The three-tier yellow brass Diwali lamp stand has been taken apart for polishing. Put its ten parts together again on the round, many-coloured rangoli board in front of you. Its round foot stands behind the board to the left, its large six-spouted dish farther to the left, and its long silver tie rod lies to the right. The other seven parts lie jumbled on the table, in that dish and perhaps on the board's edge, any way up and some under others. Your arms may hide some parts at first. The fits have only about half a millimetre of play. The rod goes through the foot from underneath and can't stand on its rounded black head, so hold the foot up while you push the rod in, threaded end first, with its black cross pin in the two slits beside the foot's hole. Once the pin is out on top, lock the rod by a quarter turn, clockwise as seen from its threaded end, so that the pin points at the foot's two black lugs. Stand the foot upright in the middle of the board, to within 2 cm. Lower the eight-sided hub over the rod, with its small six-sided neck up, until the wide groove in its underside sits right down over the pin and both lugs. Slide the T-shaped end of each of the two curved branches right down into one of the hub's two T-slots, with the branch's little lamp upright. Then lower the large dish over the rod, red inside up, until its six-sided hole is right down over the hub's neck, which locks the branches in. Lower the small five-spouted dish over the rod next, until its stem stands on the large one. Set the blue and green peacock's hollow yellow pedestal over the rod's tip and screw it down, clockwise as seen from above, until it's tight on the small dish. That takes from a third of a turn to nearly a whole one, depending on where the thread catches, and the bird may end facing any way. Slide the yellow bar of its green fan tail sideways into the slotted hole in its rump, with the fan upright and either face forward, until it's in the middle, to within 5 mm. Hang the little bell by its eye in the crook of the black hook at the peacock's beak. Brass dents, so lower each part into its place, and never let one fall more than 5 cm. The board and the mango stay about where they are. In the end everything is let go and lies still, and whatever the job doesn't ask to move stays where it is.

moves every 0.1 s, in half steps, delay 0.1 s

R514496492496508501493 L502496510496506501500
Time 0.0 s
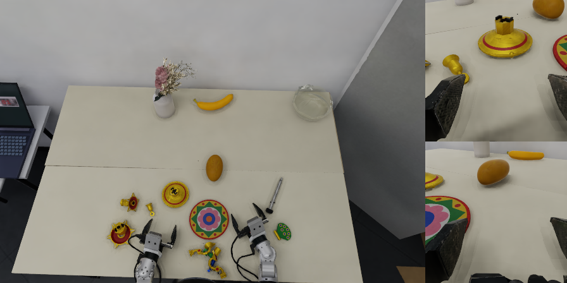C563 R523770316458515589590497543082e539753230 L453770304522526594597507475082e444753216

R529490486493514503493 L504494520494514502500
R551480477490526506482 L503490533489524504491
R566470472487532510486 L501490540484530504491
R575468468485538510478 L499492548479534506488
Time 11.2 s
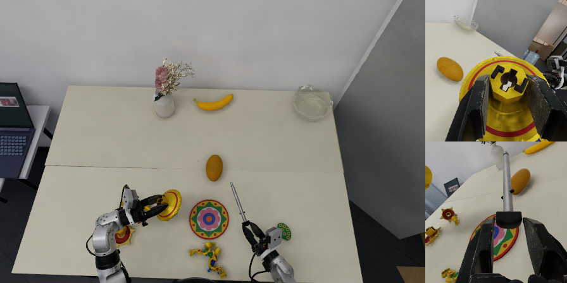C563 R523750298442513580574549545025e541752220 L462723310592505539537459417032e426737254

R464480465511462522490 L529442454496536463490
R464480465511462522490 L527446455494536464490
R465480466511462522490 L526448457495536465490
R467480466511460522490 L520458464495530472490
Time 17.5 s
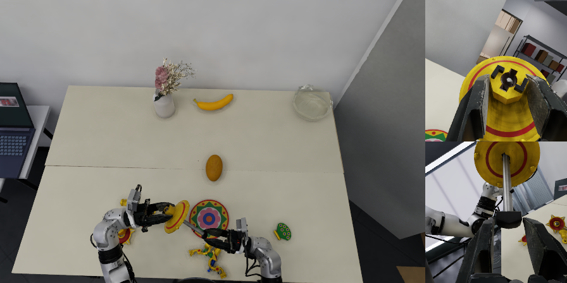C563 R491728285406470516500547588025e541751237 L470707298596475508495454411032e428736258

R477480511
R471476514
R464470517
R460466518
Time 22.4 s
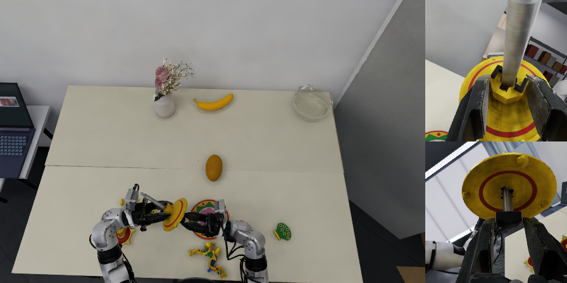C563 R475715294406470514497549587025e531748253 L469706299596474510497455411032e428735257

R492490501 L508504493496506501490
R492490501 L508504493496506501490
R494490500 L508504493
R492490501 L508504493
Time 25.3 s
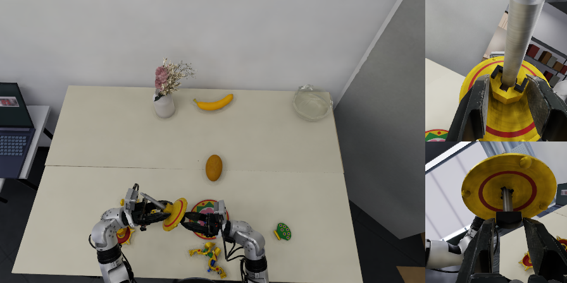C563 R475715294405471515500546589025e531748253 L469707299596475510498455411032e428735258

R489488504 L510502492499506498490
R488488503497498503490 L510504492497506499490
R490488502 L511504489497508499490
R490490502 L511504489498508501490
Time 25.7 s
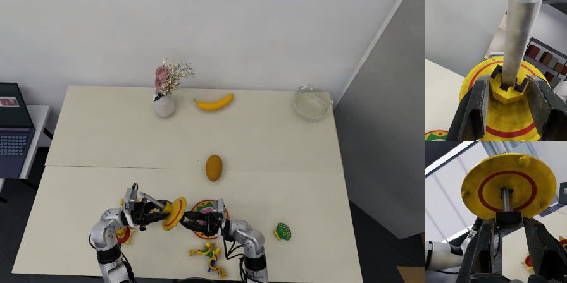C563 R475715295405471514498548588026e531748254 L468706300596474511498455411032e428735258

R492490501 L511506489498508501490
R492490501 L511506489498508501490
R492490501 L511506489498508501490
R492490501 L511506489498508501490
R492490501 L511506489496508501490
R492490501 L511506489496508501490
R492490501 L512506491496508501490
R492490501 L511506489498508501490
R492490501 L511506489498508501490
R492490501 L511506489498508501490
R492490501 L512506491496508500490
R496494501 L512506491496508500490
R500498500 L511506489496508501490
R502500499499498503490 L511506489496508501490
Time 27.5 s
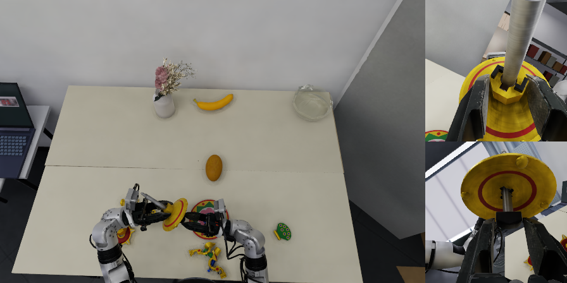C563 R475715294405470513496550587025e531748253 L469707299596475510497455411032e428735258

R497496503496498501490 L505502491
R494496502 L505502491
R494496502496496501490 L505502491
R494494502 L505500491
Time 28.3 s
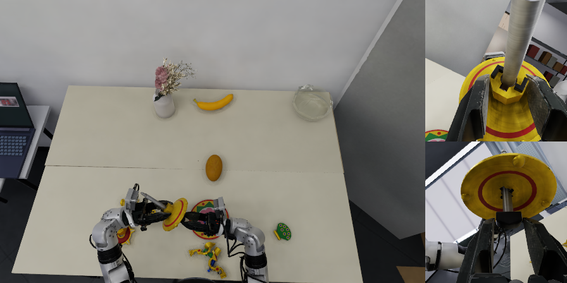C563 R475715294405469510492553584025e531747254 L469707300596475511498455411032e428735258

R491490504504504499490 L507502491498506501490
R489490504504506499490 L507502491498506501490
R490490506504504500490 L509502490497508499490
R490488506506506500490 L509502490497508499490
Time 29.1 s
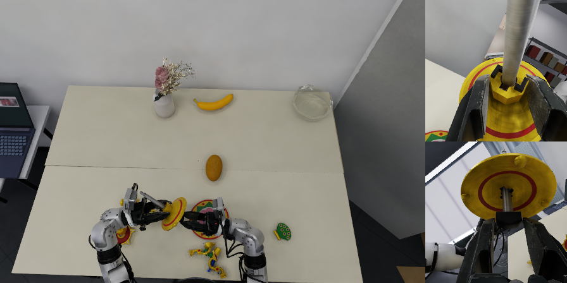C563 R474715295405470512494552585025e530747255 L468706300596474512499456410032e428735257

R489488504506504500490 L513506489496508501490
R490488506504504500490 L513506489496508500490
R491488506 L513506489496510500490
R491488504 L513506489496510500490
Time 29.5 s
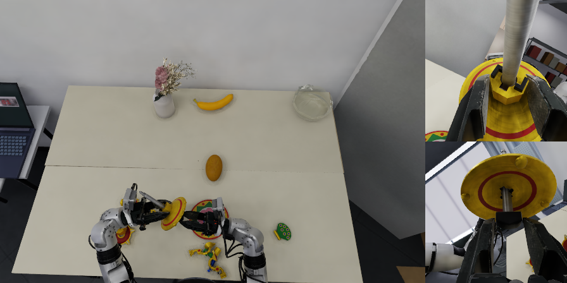C563 R474715295405470512495551586025e530747255 L468706300596474512499456410032e428735257

R491488504 L513506489496510500490
R491488504 L513506489496510501490
R491488504 L515506488496510501490
R491488504 L515506488496510501490
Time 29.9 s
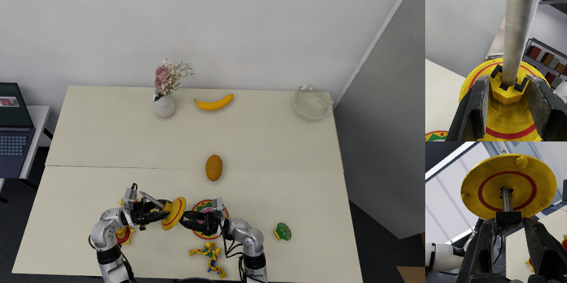C563 R474715295405471513496551586025e530747254 L468706300596474512499456410032e428735257

R491488504 L514506486496510501490
R491488504 L514506486496510500490
R491488504 L515506488496510500490
R491488504 L515504488498510501490
R494492502 L514506486496510501490
R498496501 L514506486496510501490
R500500500 L514506486496510500490
R503504501504504500490 L513506489496510500490
R501502502506504500490 L511504489497508499490
R499498503506506500490 L509502490497508499490
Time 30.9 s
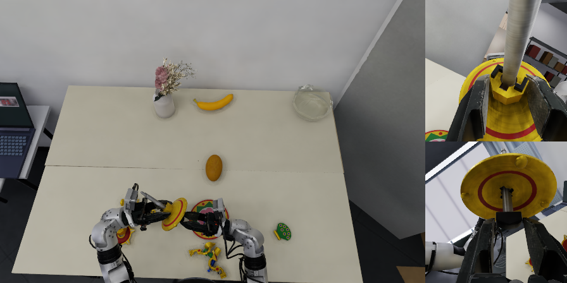C563 R475716295406470513495550586025e531748254 L469707300596475511499455411032e428735258

R497496503506506498490 L507502491497508499490
R495496504506506498490 L507502491497506499490
R495496504506506498490 L507502491497506499490
R493496505506506498490 L507502491497506499490
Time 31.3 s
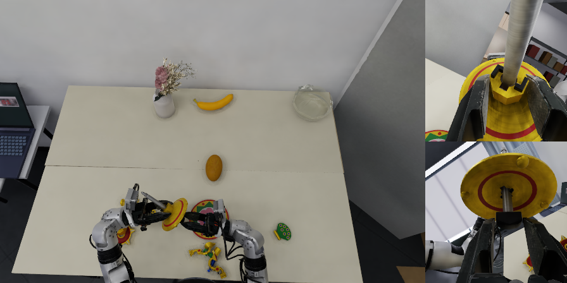C563 R475716294406470513497548587025e531748253 L469707300596475511498455411032e428735258

R493496505506506498490 L507502491497506499490
R493496505506506498490 L507502491497508499490
R493494505504504499490 L507502491497508499490
R491492506 L507502491497508499490
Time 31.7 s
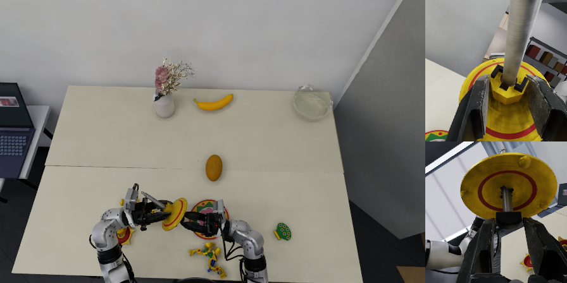C563 R474716295405471514499547588025e531748253 L469707300596474511498455411032e428735258

R491492506 L509502490498508501490
R490490506501500502490 L509502490498508501490
R490490506499500503490 L509502490498508501490
R490490506497498503490 L511502489497508499490
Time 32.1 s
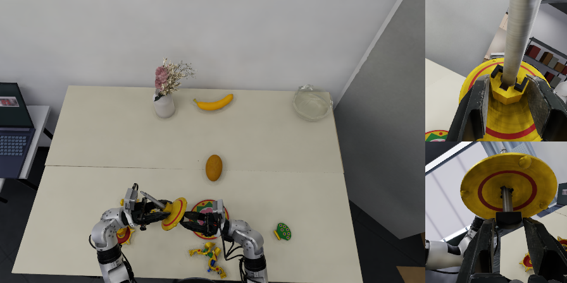C563 R474716295405471514499547588025e531748253 L468706300596475512499455411032e428735257

R490488506 L510502487497508499490
R488486507497498503490 L512502487497510499490
R489486504 L512504487497510499490
R490486506497498503490 L514504486498510501490
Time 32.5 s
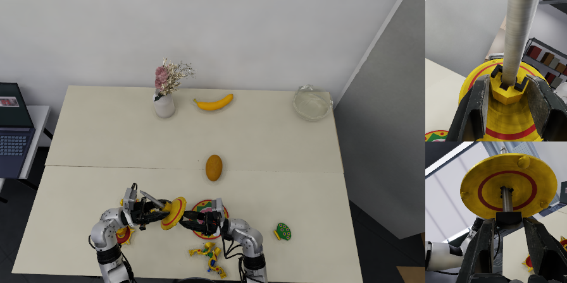C563 R474715295405471513497549587025e530747254 L468706300596474512500455411032e428735257

R490486506 L514504486498510501490
R490486506 L514504486496510500490
R491486506 L514506486496510500490
R491486506 L514504486496512500490
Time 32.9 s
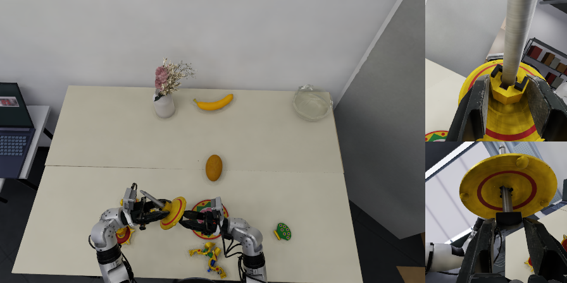C563 R473715295405471512496551586025e530747255 L468706300596474513500456410032e428735257

R493486505 L514504486496512500490
R493486505 L514506486496512500490
R493486503 L513506484496512500490
R493486503 L513504484497512499490
R493486505 L513504484497512499490
R493486505 L514506486496512500490
R493486505 L514506486496510500490
R493486505 L514506486496510501490
R493486505 L514506486496510501490
R494492502 L514506486496512500490
R498496501 L514506486496512500490
R502500499 L514506486496512500490
R502502499 L512504487497510499490
R501500502502502499490 L510502487497508499490
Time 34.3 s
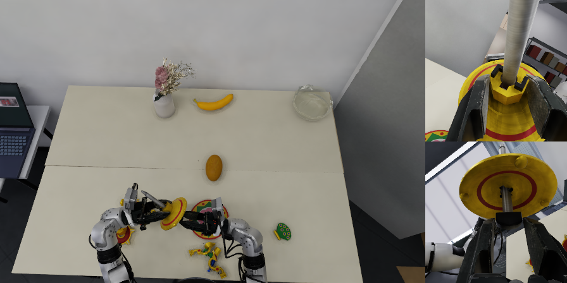C563 R474716295405470512495551586025e530747254 L469707300596475512499455411032e428735258

L508502488497508499490
R497498503498500501490 L508502488497508499490
R495496504 L506502489497508499490
R495496504496498501490 L506502489497508499490
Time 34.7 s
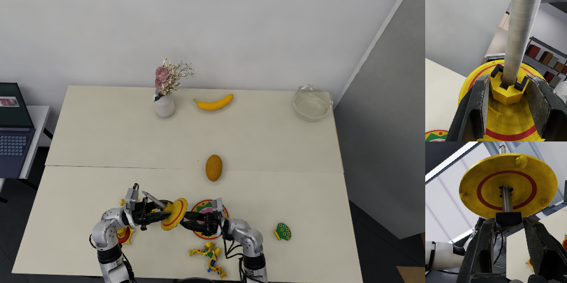C563 R474716295406469512494551586025e530748254 L469707300596475511499455411032e428735258

R495496504 L506502489497508499490
R495496504496498501490 L506502489497508499490
R493494505 L506502489497508499490
R491494506 L506502489497508499490
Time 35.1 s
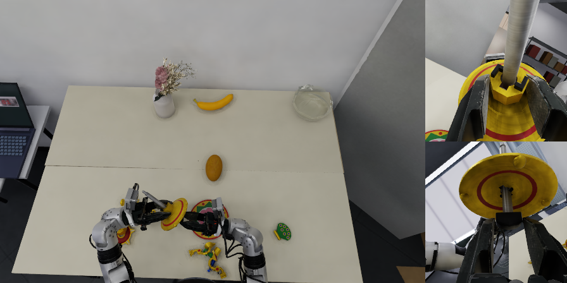C563 R474716295406469511493552585025e530747254 L469707300596475511499455411032e428735258

R492492507 L506502489497508499490
R492490507 L508502488497508499490
R490490508502504499490 L508502488497508499490
R490488508 L508502488497508499490
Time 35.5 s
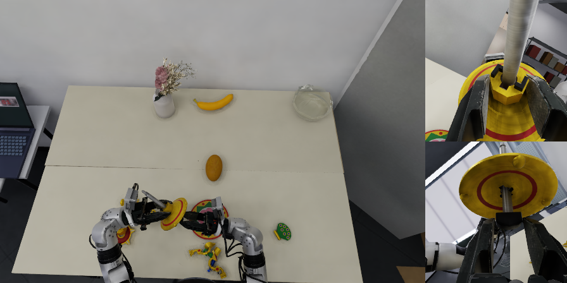C563 R474716295405469510492553584025e530747255 L469707300596475512499455411032e428735258

R490488508504506499490 L510502487497508499490
R488488509506506498490 L510502487498508501490
R488488509506508500490 L510502487497510499490
R488488509508508499490 L512504487497510499490
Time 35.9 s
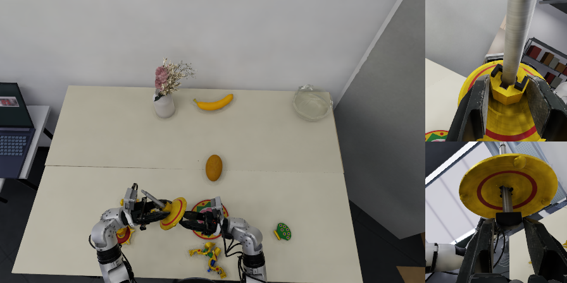C563 R473716295405470511493553585025e530747255 L468706300596474512499455411032e428735258

R488486509508508499490 L512504487497510499490
R490488508506506500490 L512504487496510500490
R490488508504506500490 L514504486496510500490
R490488508504506500490 L513506484496510500490
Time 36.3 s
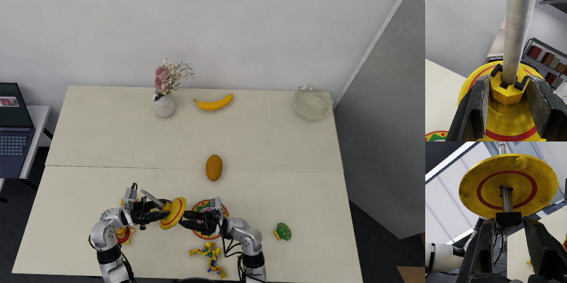C563 R473715295405471512494552585025e529747255 L468706300596474513500456410032e428735258

R490488506504506500490 L513506484496512500490
R491488506504504500490 L513506484496512500490
R492488507504504500490 L514506486496512500490
R492488507 L514506486496512500490
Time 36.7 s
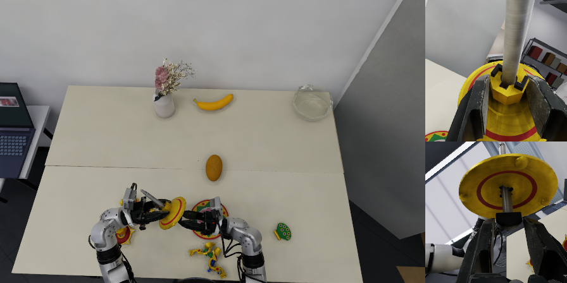C563 R473715295405471512495552586025e529747255 L468706300596474513500456410032e428735257

R492488507504504500490 L514506486496512500490
R492488507504504500490 L513506484496512500490
R492488507504504500490 L514506486496512501490
R492488507504504500490 L514506486496512501490
R492488507504504500490 L514506486496512500490
R492488507504504500490 L514506486496510500490
R492488507504504500490 L514506486496510500490
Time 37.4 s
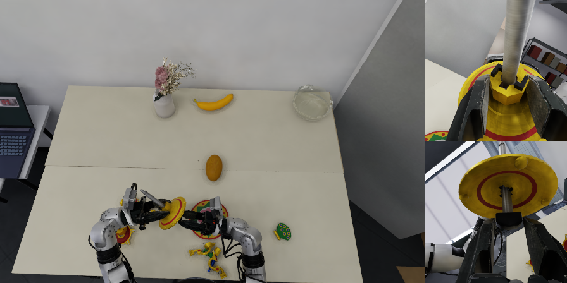C563 R473715295405471512495551586025e529747255 L468706300596474513500456410032e428735258

R495494504 L514506486496510500490
R499498503 L514506486496512500490
R501500502 L514506486496512500490
R502504499503504501490 L514506486496510500490
R500500500503506501490 L512504487496510500490
R499498503504506499490 L510502487497508499490
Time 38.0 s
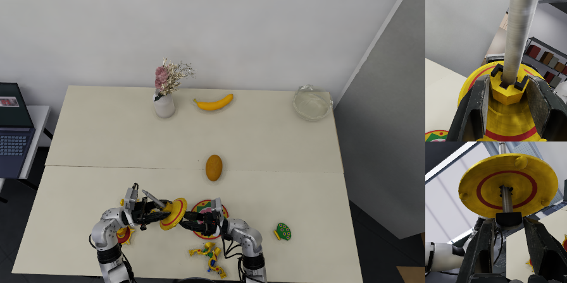C563 R473716295405470512495551586025e530748254 L469707300596475511499455411032e428735258

R496496506506506498490 L506502489497508499490
R496496506506506498490 L506502489497508499490
R496496506506508498490 L506502489497508499490
R496496506506508498490 L506502489497508499490
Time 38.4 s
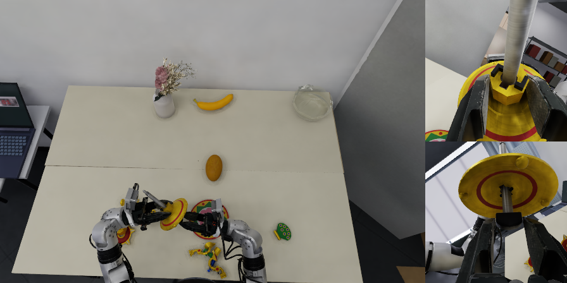C563 R473716295406470513496550587025e530748253 L469707300596475511499455411032e428735258

R494494507506508498490 L506502489497508499490
R494494507506506498490 L506502489497508499490
R492494507504506499490 L506502489497508499490
R492492507 L506502489497508499490
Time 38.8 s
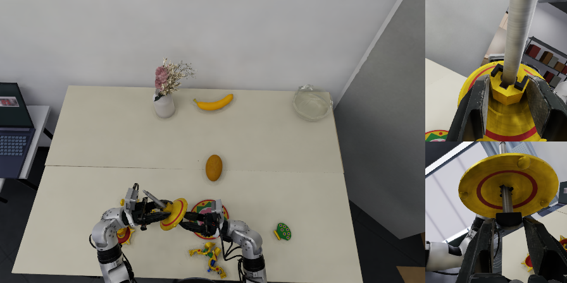C563 R473716295405471514498548588025e530748253 L469707300596475511499455411032e428735258

R490490508500504500490 L508502488497508499490
R490490508 L508502488497508499490
R490488508498500501490 L508504488497508499490
R490488508 L510504487497508499490
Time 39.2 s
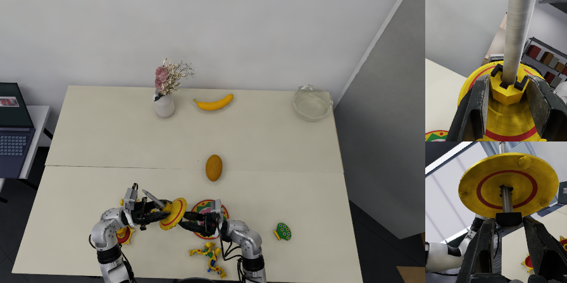C563 R473716295405471515499549587025e529748253 L468706300596475512499455411032e428735258

R490488508497498503490 L510504487497510499490
R490488508 L512504487496510500490
R490486508500500504490 L512506487496510500490
R490486508500500504490 L513504484497510499490
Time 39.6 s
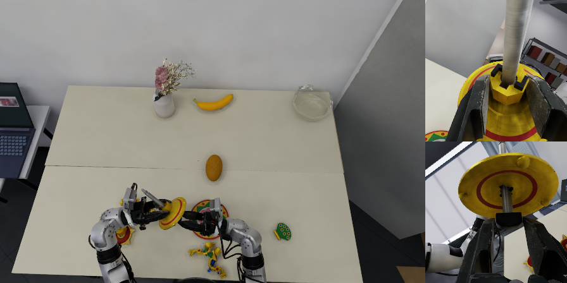C563 R472716295405472513497550586025e529747254 L468706300596474513500455410032e428735258

R490486506 L513504484497512499490
R490486506 L513504484497512499490
R491486506 L515506483496512500490
R491486506 L515506483496512500490
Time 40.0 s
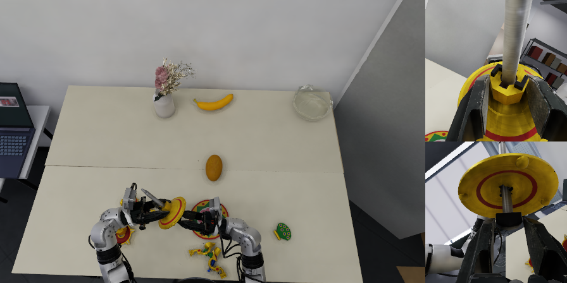C563 R472716295405471513496551586025e529747255 L468706301596474513501456410032e428735257

R491486506 L515506483496512500490
R491486506 L515506483496512500490
R491486506 L515506483496512500490
R491486506 L515506483496512500490
R491486506 L515506483496512500490
R491486506 L515506483496512500490
R491486506 L515506483496512500490
R491486506 L515506483496512500490
R491486506 L515506483496512500490
R495490504 L515506483496512500490
R499496503501500502490 L515506483496512500490
R500500500 L515506483496512500490
R502502499499500503490 L513506484496512500490
R501502502497500503490 L511504485497512499490
R499500503497498503490 L510502487497510499490
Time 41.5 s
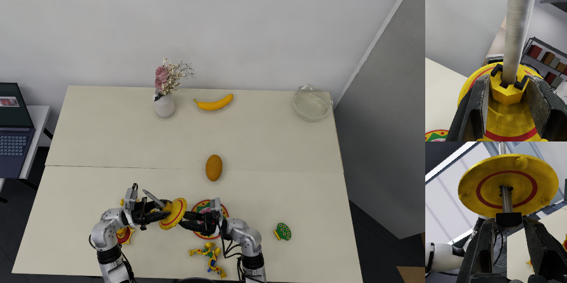C563 R473716295405470512494552585025e529747254 L469707300596475512500455411032e428735258

R497498503 L508502488497510499490
R496498506498498501490 L508502488497508499490
R496496506498498501490 L508502488497508499490
R496494506 L508500488497508499490
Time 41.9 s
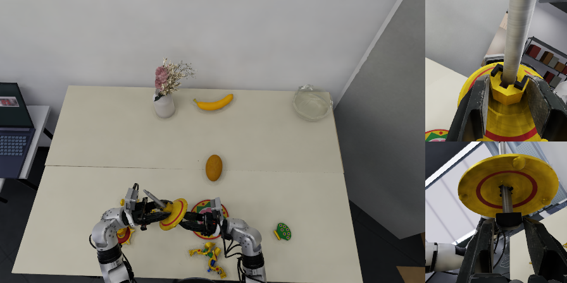C563 R473716295406469510492553584025e529747254 L469707300596475512499455411032e428735258

R493494505496500501490 L508500488497508499490
R493494505496498501490 L508500488497508499490
R494492507 L508500488499508498490
R492490507 L508500488499508498490
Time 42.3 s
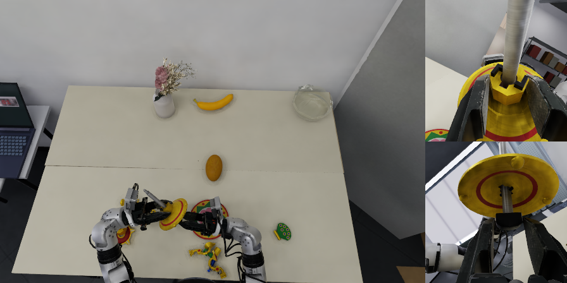C563 R473716295406468509489555583025e529747255 L469707300596475512499455411032e428735258

R492490507503504501490 L508500488499508498490
R490490508504506500490 L510502487497510499490
R490488508506508500490 L510502487497510499490
R489488511506508498490 L510502487497510499490
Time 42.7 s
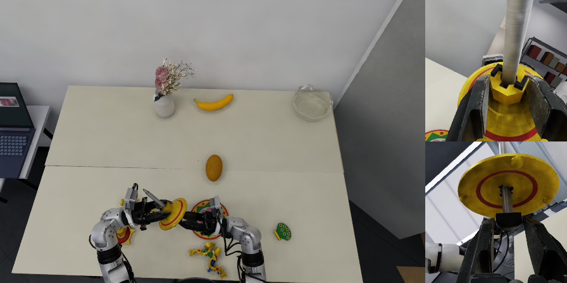C563 R472716295406468509489555583025e529747255 L468707300596475512499455411032e428735258

R489488511506508498490 L510502487497510499490
R488486509506508500490 L512504487497510499490
R488486509508508499490 L512502487497510499490
R487484511508510499490 L512504487497510499490
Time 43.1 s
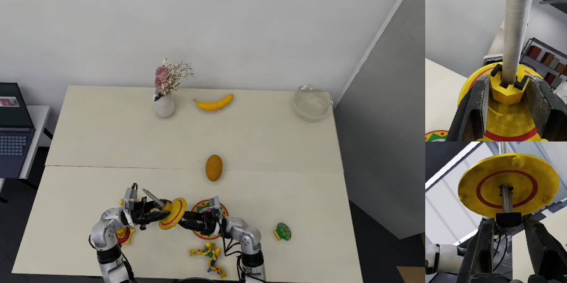C563 R472716295405469510491555583025e529747255 L468706300596474512500455410032e428735258

R488486509506508500490 L513504484496510500490
R488486509506508500490 L513504484496510501490
R490488508504506500490 L515506483496512501490
R490488508504506500490 L515506483496512500490
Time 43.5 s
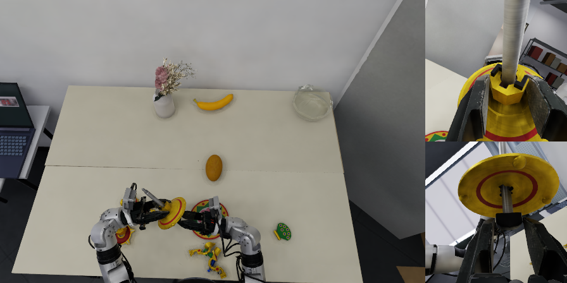C563 R472716295405470511492554584025e529747255 L468706301596474513501456410032e428735257

R490488508504506500490 L516506485496512500490
R490488508504504500490 L515506483496512500490
R490488508504504500490 L515506483496512500490
R490488508504504500490 L515506483496512500490
R490488508504504500490 L515506483496512500490
R490488508504506500490 L515506483496512500490
R490488508504506500490 L515506483496512500490
R491488510504506500490 L515506483496512500490
R493488509504504500490 L515506483496512500490
R494492507504504500490 L515506483496512500490
R497496503504504500490 L515506483496512500490
R501500502504506500490 L515506483496512500490
R503504501504506500490 L516506485496512500490
R501502502506506498490 L512506487496512500490
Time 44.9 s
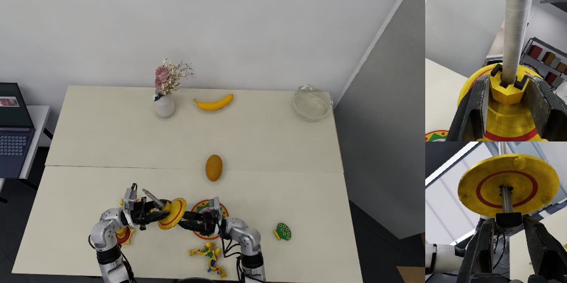C563 R472716295405469511493553585025e529747255 L468706300596475512500456410032e428735257

R497498503506506498490 L510504487497510499490
R496496506506508498490 L508502488497510499490
R496496506506508498490 L508502488497508499490
R494496507506508498490 L508502488497508499490
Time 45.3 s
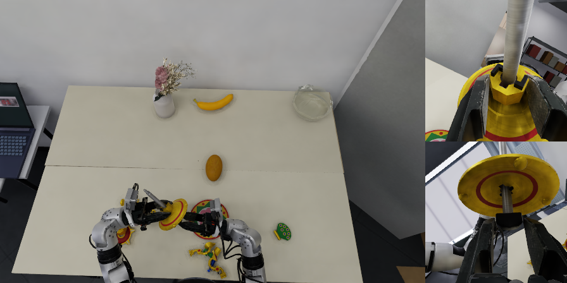C563 R472716294405470512494551586025e529748254 L469707300596475511499455411032e428735258

R494494507506508498490 L508502488497508499490
R494494507506508498490 L508502488497508499490
R494494507506508498490 L508502488497508499490
R493492509504506499490 L509502490497508499490
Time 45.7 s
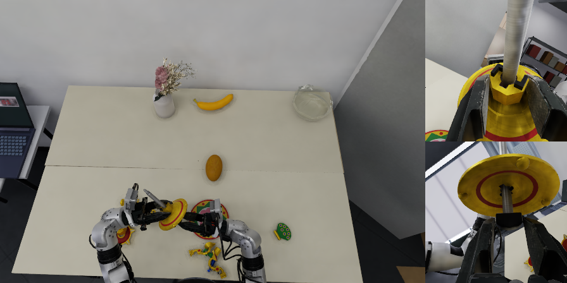C563 R472716294405471513497550587025e529748253 L469707300596475511499455411032e428735258

R492492507 L508502488497508499490
R490490508 L509502490497508499490
R491490510501502502490 L509502490497508499490
R489488511 L508504488497508499490
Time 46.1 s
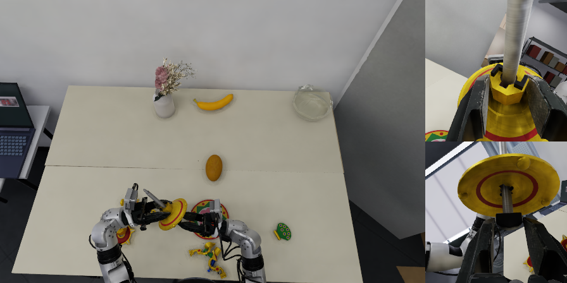C563 R472716295405471514497549587025e529748253 L469706300596475512499456410032e428735258

R488488509499500503490 L510504487497510499490
R488486509499500503490 L512504487497510499490
R490486508497500503490 L512504487496510500490
R490484508 L513504484496510500490
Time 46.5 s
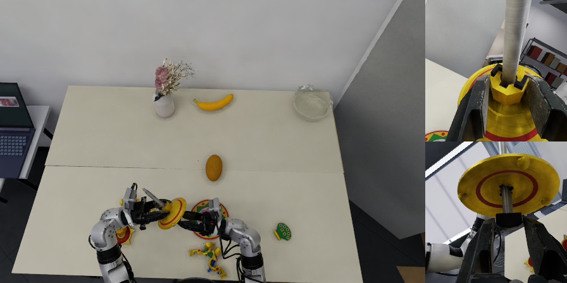C563 R472716295405471513496551586025e529747254 L468706300596474513500456410032e428735257

R488484509500500504490 L513504484496512500490
R490484508 L515504483497512499490
R490484506 L515504483497512499490
R491484506 L515504483497512499490
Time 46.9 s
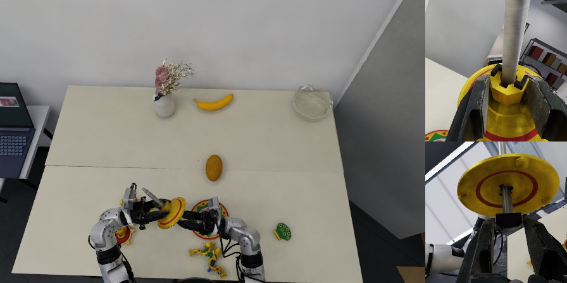C563 R471716295405471512494552585025e529747255 L468706301596475514501456410032e428735257

R491484506 L515504483497514499490
R491484506 L515504483497514499490
R491484506 L515506483496514500490
R491484506 L515506483496512500490
R491484506 L515506483496512500490
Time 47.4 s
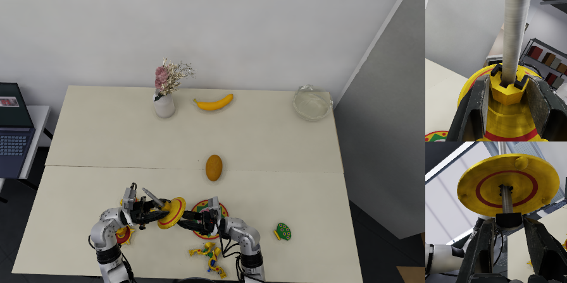C563 R471716295405471512494552585025e529747255 L468706301596474513501456410032e428735257

R491484506 L515506483496512500490
R492484507 L517504483496512500490
R492484507 L517506483496512500490
R492484507 L515506483496512500490
R491486506 L515506483496512500490
R491484506 L515506483496514500490
R495490504503502501490 L515506483496514500490
R497494503 L515506483496512500490
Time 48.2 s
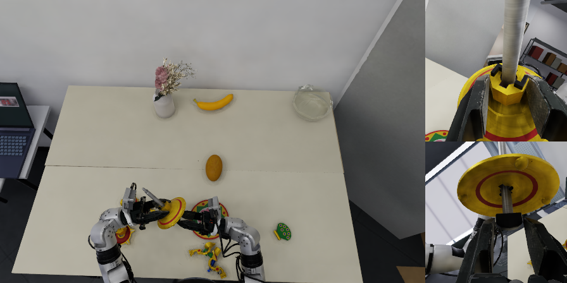C563 R471716295405471511494553585025e529747255 L468706301596475513501456410032e428735257

R500498500 L517504483496512500490
R502502499501500502490 L515504483497512499490
L513504484497512499490
R499500503498500501490 L511502485497510499490
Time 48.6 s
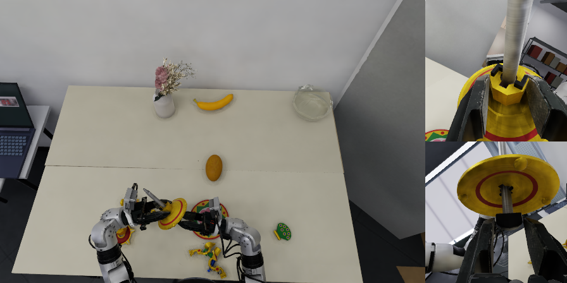C563 R472716295405470511493552585025e529747255 L468707300596475512500455411032e428735258

R497498503496498501490 L510502487497510499490
R495498504 L510502487497510499490
R496496506496498501490 L508502488497508499490
R494494507 L508500488499508498490
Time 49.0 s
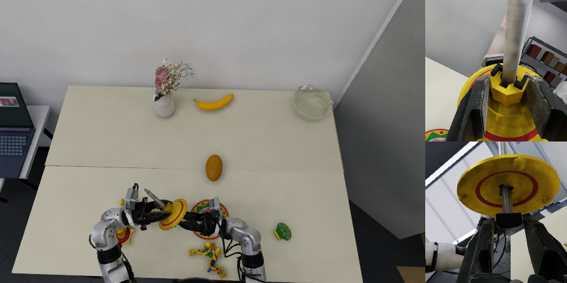C563 R472717295405469510491554584025e529747255 L469707300596475512499455411032e428735258

R493494505498498501490 L508500488499508498490
R493494505499498503490 L508500488499508498490
R494492507 L508502488497510499490
R492492507 L508502488497510499490
